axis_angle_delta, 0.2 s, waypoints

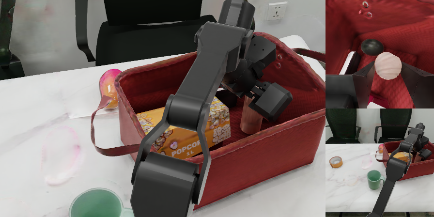R 329 -494 120, 5 -58 -81, -99 -13 3, 39. Camera -120 -7 720, 61 -37 -71, -52 -85 0

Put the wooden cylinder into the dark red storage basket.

position: 0.0 -0.2 -0.3; rotation: 0.67 -0.69 -0.28 0.5; gripper: 0.0
